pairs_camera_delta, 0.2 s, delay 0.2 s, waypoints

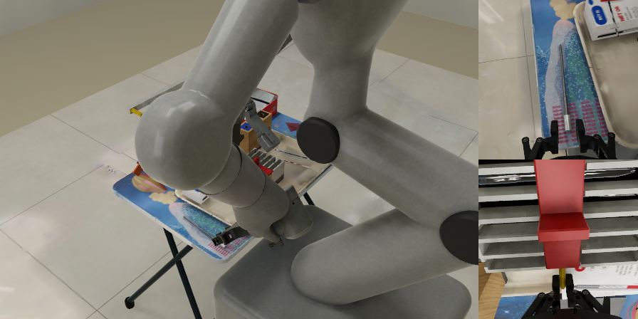R -29 -6 1343, -10 75 66, -61 48 -64, 7. L -30 167 1111, -49 26 83, 71 -43 56, 21. Camera 860, 0 -80 -61

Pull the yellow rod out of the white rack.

R: position x=-3 y=-2 z=+0 rotation rx=+0.0 ry=+0.0 rz=+0.1 grip=-3 | L: position x=+0 y=-1 z=+1 rotation rx=+0.4 ry=+0.1 rz=+0.0 grip=+1
